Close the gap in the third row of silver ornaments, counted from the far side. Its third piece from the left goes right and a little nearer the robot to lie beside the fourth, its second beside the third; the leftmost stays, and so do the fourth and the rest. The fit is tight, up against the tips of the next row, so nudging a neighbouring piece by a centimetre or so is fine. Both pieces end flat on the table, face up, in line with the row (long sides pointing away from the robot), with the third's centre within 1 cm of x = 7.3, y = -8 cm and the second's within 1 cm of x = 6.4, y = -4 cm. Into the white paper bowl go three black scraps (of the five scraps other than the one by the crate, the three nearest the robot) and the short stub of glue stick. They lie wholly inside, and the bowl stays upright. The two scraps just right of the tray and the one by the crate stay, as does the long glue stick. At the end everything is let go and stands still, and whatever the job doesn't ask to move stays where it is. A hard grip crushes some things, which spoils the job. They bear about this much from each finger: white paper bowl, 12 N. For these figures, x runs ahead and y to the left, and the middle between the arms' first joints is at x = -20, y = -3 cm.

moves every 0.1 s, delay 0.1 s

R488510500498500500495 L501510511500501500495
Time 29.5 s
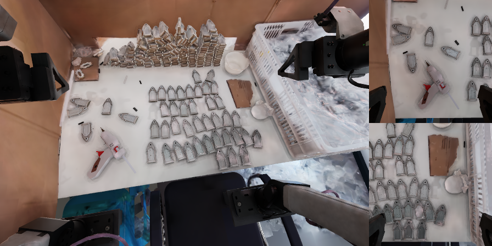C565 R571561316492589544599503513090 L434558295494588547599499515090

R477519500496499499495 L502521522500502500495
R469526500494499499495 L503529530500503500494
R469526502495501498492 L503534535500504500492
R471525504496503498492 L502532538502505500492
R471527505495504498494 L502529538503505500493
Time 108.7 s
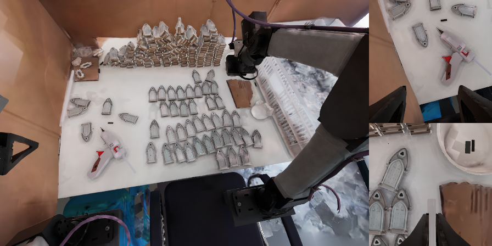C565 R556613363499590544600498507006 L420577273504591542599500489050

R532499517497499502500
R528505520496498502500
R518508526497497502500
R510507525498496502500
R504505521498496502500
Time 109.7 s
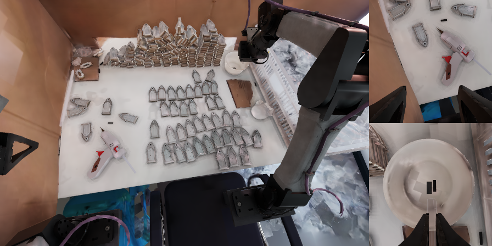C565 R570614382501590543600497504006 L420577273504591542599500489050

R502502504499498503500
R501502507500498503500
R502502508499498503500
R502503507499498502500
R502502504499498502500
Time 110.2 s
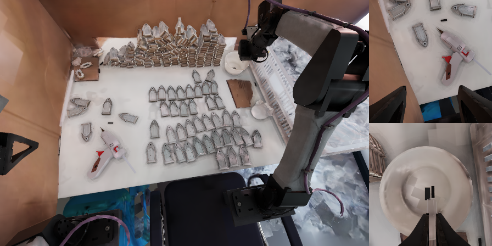C565 R571614385500590543600498504006 L420577273504591542599500489050

R501502500499498502500
R501501498499498502500
R501500499499498502500
R501500499499498502500
R501500499500498502500
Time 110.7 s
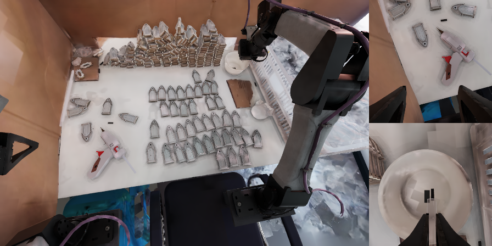C565 R571615385500591542600498505006 L420577273504591542599500489050

hold
hold
hold
R498501499
hold
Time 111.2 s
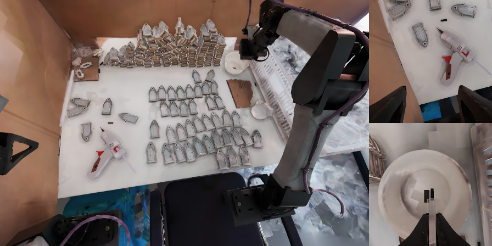C565 R571614385498591542600499506006 L420577273504591542599500489050

hold
hold
R500498501
R500497502
R500497502
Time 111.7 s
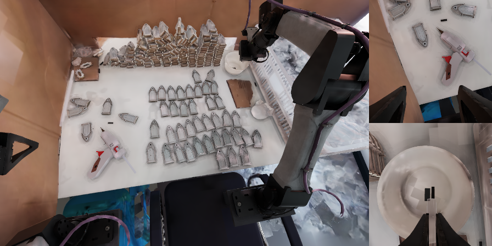C565 R571616385498591541600500506006 L420577273504591542599500489050

R499507506
R499516510
R498525514
R498533516
R498528516
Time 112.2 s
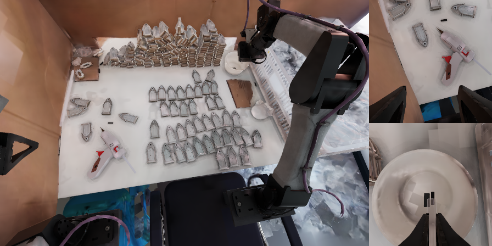C565 R571620387498591541600500506006 L420577273504591542599500489050

R499518515
R499508514
R499503513
R499502510502501500516
R499502507501501500516
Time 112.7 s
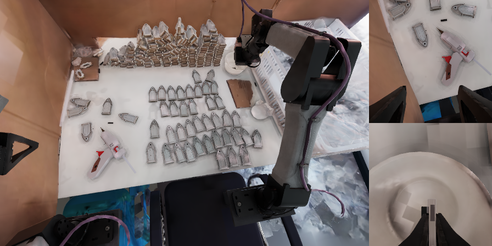C565 R571627390498591541600500506009 L420577273504591542599500489050

R499502505500501500511
R499502504
R499499502
R499497500
R500486496
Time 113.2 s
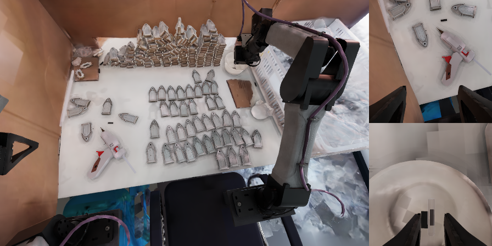C565 R571626391498591542600499506021 L420577273504591542599500489050

R500475492
R501462489
R501448487
R500440480503500500500
R498440472504500500500
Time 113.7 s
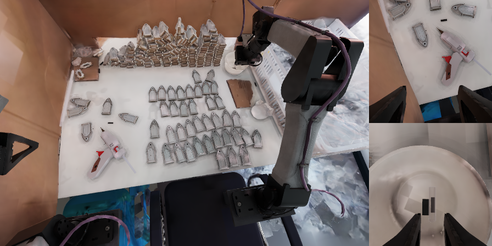C565 R571623388498592538600500506021 L420577273504591542599500489050

R495455461503500500500
R492472456
R490485457
R482487464503498500500
R476485470505497500500
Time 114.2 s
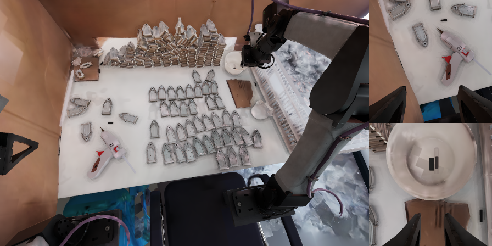C565 R569613369497593537600500508021 L420577273504591542599500489050

R468483478507493500500
R463485482507489501500
R461487485506487501500
R459490485505486501500
R457491485505485501500
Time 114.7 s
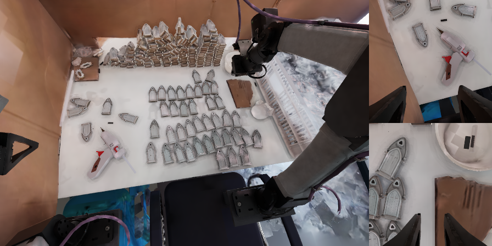C565 R557612360492592538598500519021 L420577273504591542599500489050

R457491485505485501500
R457490486505485502500
R457490486505485502500
R458491485504485502500
R457491484504485502500
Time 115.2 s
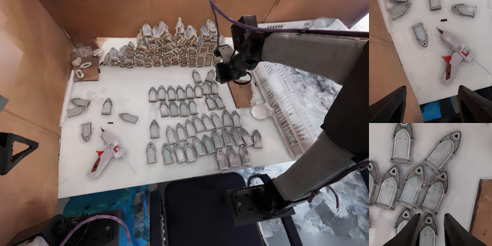C565 R540614353484592537593501537021 L420577273504591542599500489050

R456492484504485502500
R457492484504485502500
R457492483504485502500
R457492483504485502500
R458493483503485502500
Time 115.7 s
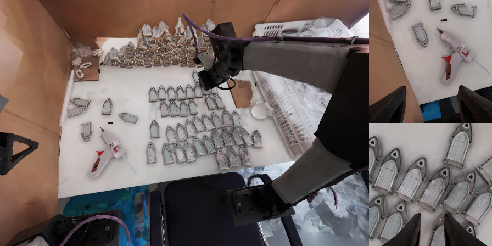C565 R523615347477591534584501555021 L420577273504591542599500489050

R457493483503485503505
R457495483503485503505
R458497484502485502500
R457499483502485502500
R456502484501485502500
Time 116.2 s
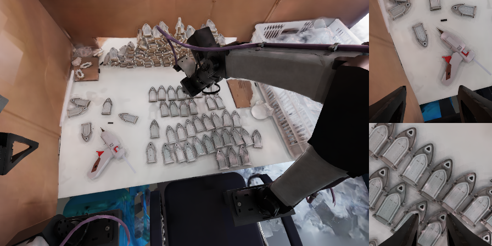C565 R507615339469590531572501570026 L420577273504591542599500489050

R455502486501485502500
R454501487502485502500
R454500486502485502500
R455500485502485502500
R454500485501485502500
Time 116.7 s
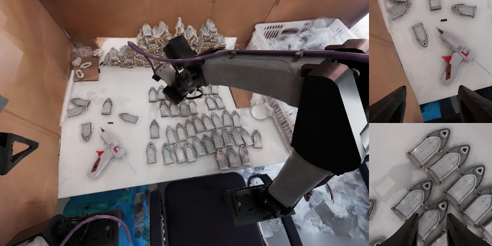C565 R488617331462589524555501583026 L420577273504591542599500489050

R455501485501485502500
R456502484501485502500
R457503482500485501500
R457503481500484501500
R457503481500484500500
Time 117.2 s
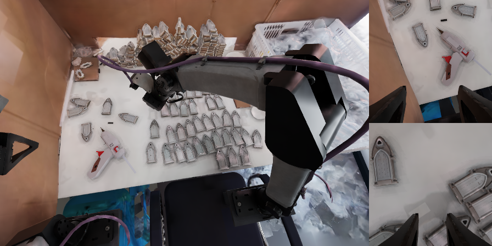C565 R472618326457588519541500591026 L420577273504591542599500489050

R459504479499484500500
R459506478499484499500
R461507477498484499500
R462508477498484499500
R465509477498485498500
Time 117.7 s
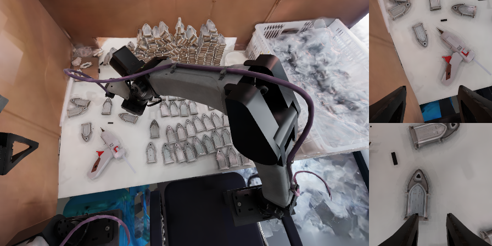C565 R455620320452587512522499597026 L420577273504591542599500489050

R471509479498487498500
R476508481498489498500
R487507485498492498500
R490506488498493498500
R491507489498494498500
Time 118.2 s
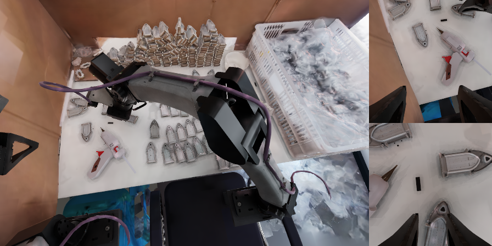C565 R443622315451587505509499600026 L420577273504591542599500489050

R489507490498494499500
R490507488498494498500
R491507488497494498500
R492506489498495498500
R492506489498495499500
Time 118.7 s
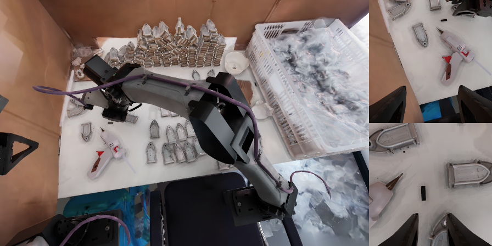C565 R439623314451587503504499600026 L420577273504591542599500489050

R493506488498495498500
R495506490497496499500
R497505491497497499500
R500504492497498498500
R500504493498498498500
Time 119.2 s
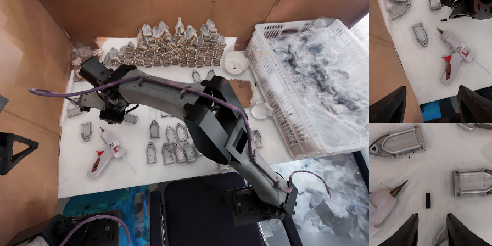C565 R437624313451587501501499600026 L420577273504591542599500489050

R500504494498498498500
R500504494
R500503494
R500502495
R500500497
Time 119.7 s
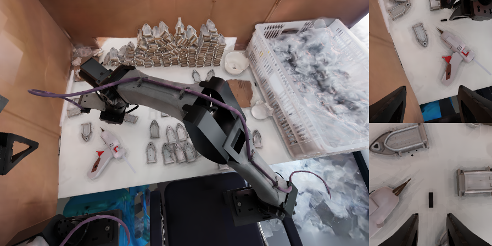C565 R437625311452588500500500600026 L420577273504591542599500489050

hold
hold
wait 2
R493509501
R486518500
R487523499
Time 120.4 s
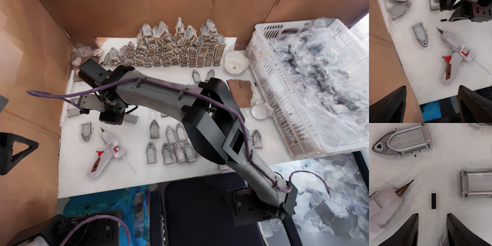C565 R436626311452588499499500600026 L420577273504591542599500489050

R492524497
R496516499
R496509503501502502500
R497508504501502502500
R499510503
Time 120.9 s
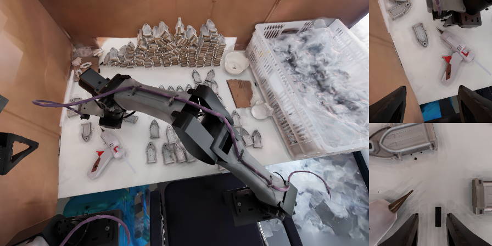C565 R433632310452588498497501600026 L420577273504591542599500489050

R501512502
R502513501
R502513501
R502512501
R502510501
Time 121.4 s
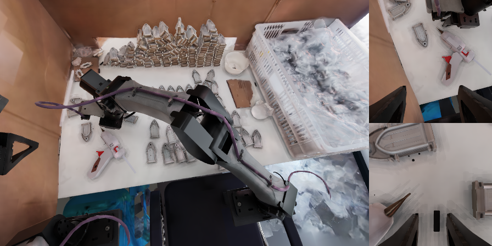C565 R433634310452587498497500600026 L420577273504591542599500489050

R502509501
R502508501
R502508501
R503508501
R504508500
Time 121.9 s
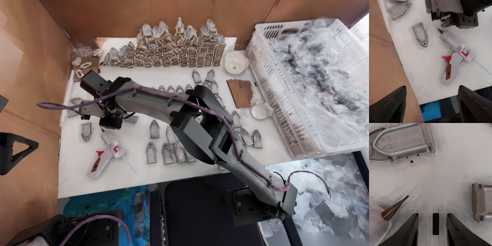C565 R433634311450587499498500600026 L420577273504591542599500489050

R505508500499501498495
R506508499499501497495
R507508499500501496492
R507508500500501496492
R507508500500501496492
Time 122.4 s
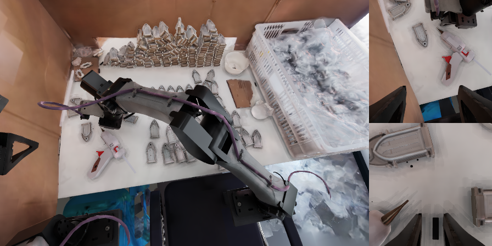C565 R432634311448586498498501600016 L420577273504591542599500489050

R507508499500501496493
R507503499500501496494
R507499500500501496495
R509491501500501496495
R511483502500501496495
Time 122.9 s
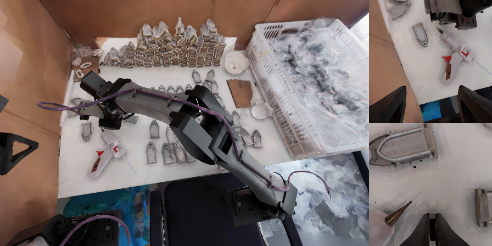C565 R431634310449586498498501600005 L420577273504591542599500489050

R514472502501501497500
R517461501501501497500
R514461501501500498506
R507463503
R499463506503500504500
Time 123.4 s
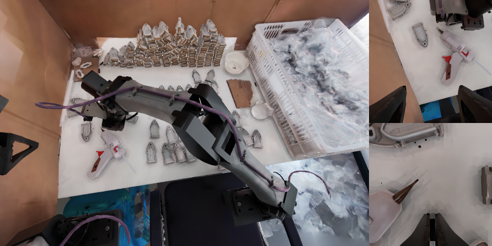C565 R437634308457590496499504600005 L420577273504591542599500489050

R495462508504500506500
R495462508504500506500
R495462508504500506500
R494463507504499507500
R492469507503499507500
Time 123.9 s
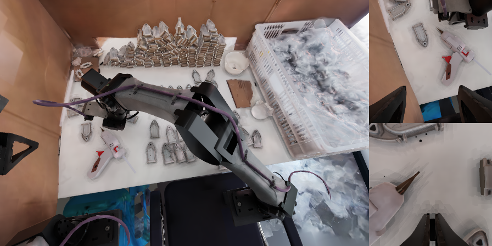C565 R438631309457590497500503600005 L420577273504591542599500489050

R492481504502499505500
R495495501
R499505498
R500507497
R500507497
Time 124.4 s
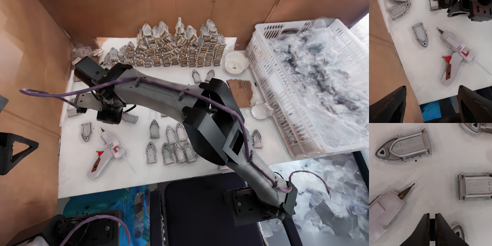C565 R436623311452588500499500600005 L420577273504591542599500489050

R500507497
R500507497
R500507498
R501507498
R501507499
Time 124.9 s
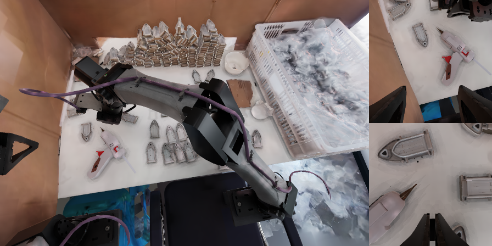C565 R436623310451587499499500600005 L420577273504591542599500489050

R501507499
R514502505500504499500
R527497510499508499500
R537488515500512499500
R535466526503515504500
R530454531506516507500
R529456530507516507500
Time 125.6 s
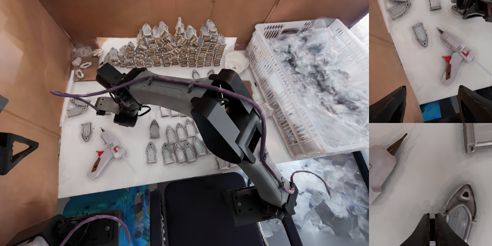C565 R451626313457590499510505599005 L420577273504591542599500489050

R532466528506517505500
R535475526504517503500
R537479526503518502500
R538479527504518502500
R538479527505518502500
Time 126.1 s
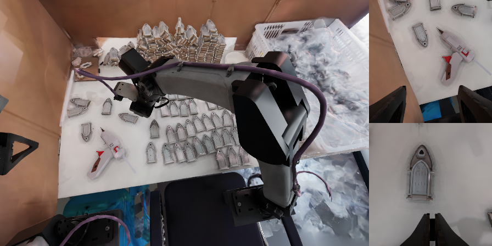C565 R466621320457590508528505596005 L420577273504591542599500489050

R537478526505517502500
R537479526505517503500
R539480526505518502500
R539481526505518502500
R539481526505517502500
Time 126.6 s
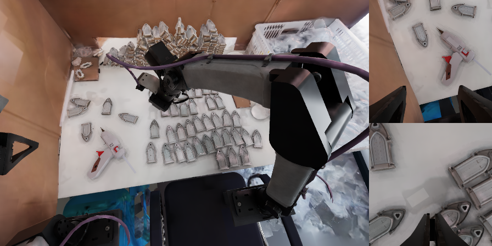C565 R481620326460590515544504590005 L420577273504591542599500489050

R540482526504517502500
R540482525504517501500
R541483524504517501500
R542483523505517500500
R542484523504517500500
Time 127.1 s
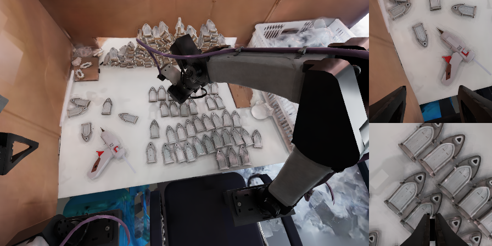C565 R497618334464591523561504579004 L420577273504591542599500489050

R542483524505517500500
R543484524504517500500
R543485521504517500500
R543485521504517500500
R544485521504517499500
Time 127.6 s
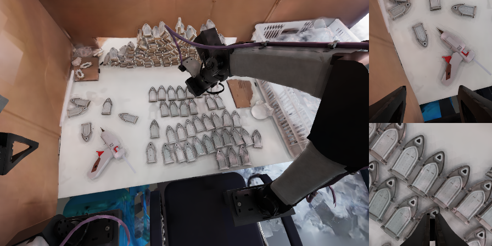C565 R514617342470591529575504566004 L420577273504591542599500489050

R543485521504516499500
R544485521503516499500
R545485520503517499500
R544484520503517499500
R545483520503517499500
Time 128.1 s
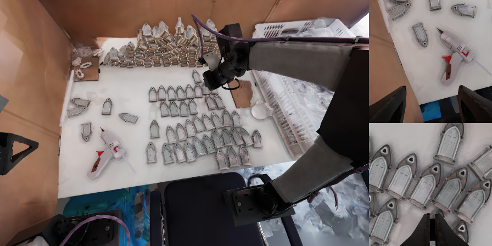C565 R530616349476591534586503551004 L420577273504591542599500489050

R545482521503517498500
R544482522503516498500
R544483523503516498500
R545487521502517498500
R545491519501517498500
